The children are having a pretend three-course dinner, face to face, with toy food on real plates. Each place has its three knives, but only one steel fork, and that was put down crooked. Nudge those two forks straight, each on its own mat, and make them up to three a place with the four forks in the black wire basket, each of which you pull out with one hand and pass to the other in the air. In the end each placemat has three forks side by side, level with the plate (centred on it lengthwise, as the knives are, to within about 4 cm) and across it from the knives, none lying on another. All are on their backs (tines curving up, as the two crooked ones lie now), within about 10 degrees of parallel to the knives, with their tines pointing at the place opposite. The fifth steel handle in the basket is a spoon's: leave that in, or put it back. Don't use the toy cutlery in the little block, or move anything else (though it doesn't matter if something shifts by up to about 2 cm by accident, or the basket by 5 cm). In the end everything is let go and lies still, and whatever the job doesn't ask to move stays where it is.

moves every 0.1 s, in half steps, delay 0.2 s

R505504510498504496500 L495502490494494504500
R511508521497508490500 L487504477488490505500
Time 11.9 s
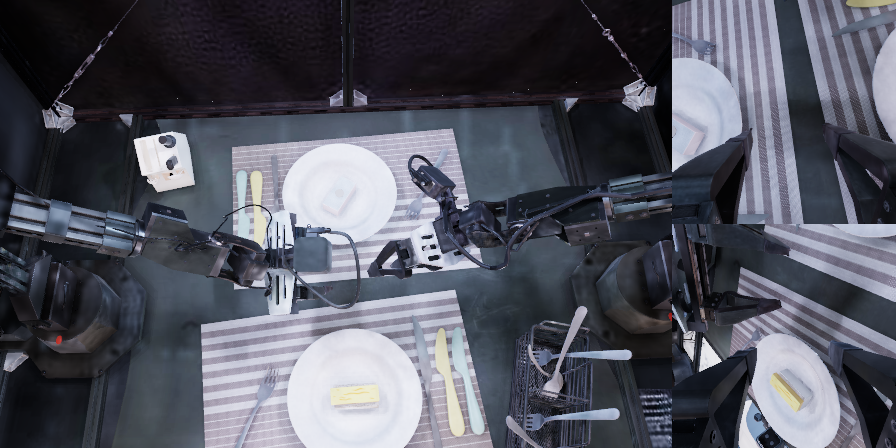C565 R509699324428569496562568539056 L491711329569570518502522403056

R523520551493522476492 L473508444473476514492
R532526576490532465492 L461508416463464520492
R542532605491542455491 L451504387452448525491
R549534619491550449495 L446502373448438529494
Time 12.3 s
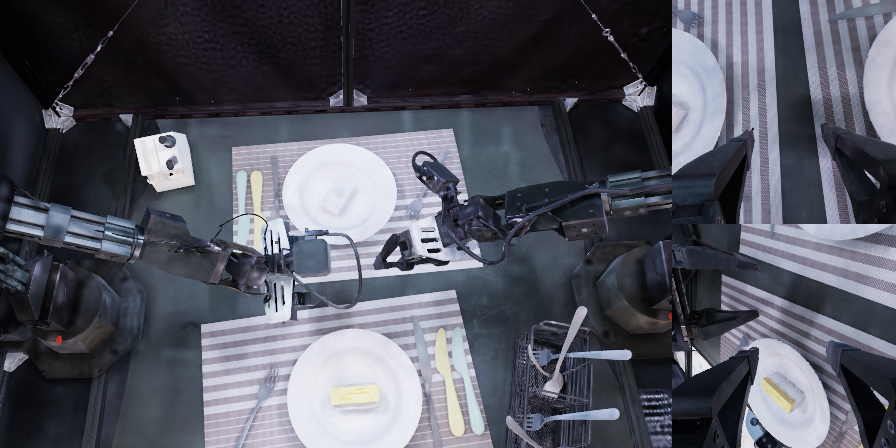C565 R513703331438578500575560528049 L485715323559579517515510402049

R553538625495554448492 L440506366450432535492
R553538625499556448494 L438508364454430537495
R555538625505558450493 L436512366460428540493
R554536627507560450495 L436512366466426540494
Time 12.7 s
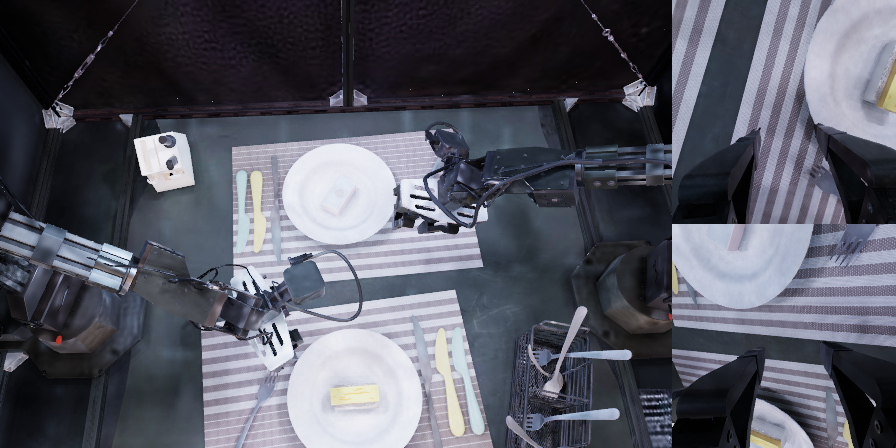C565 R523712352468594511595532497040 L474718301534593511555489417040

R549532615511554457500 L441512376474432538495
R546528607512550461500 L447510387478438537500
R529516578512536473500 L463506418486456527500
R517506555509524483500 L477500445491472517500
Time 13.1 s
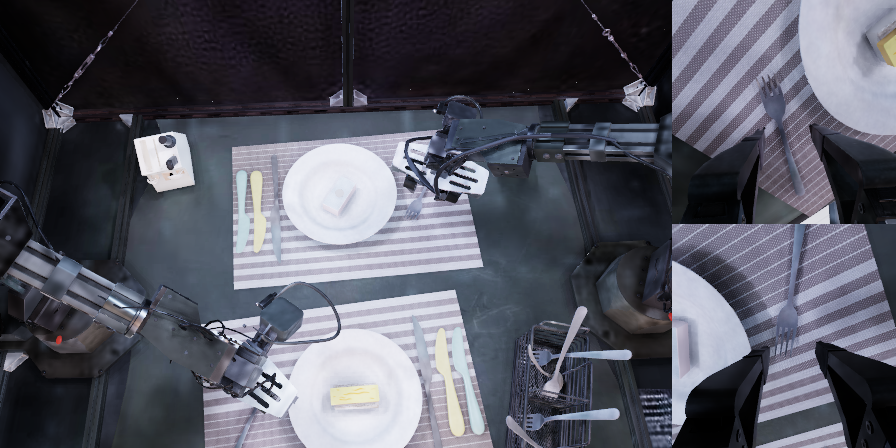C565 R533720371502598519593505464035 L462722280507600503587495452034

R504498528506510492500 L492496471496486508500
R499492514506504498500 L499494486
R496490508 L504492492
R496488508 L504494492
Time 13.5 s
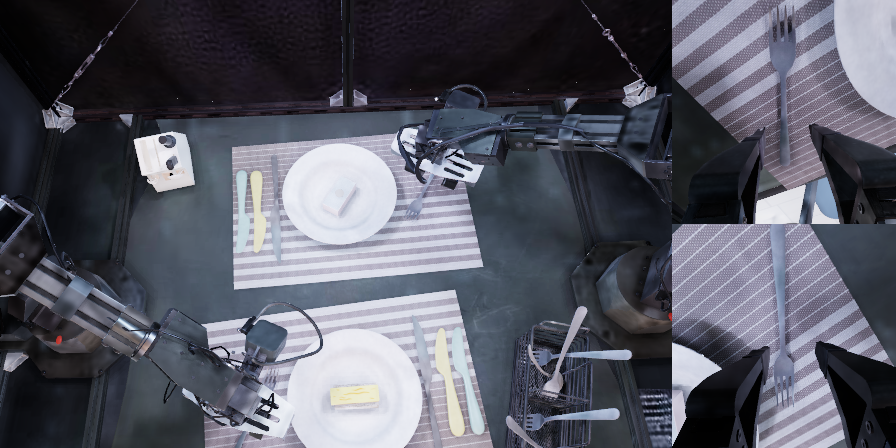C565 R536722377512597521590499455035 L459722274499600501593501463034

R494488504 L504492492
R494488504 L504494494
R494488504 L504494494
R494488504 L504492494
R494488504 L504492494
R494490504 L504494494
R494488504 L502494494
R494488504 L504494492
R494488504 L504494494
R494496508 L504498492
R493500510 L504504492
R495522516 L501520490
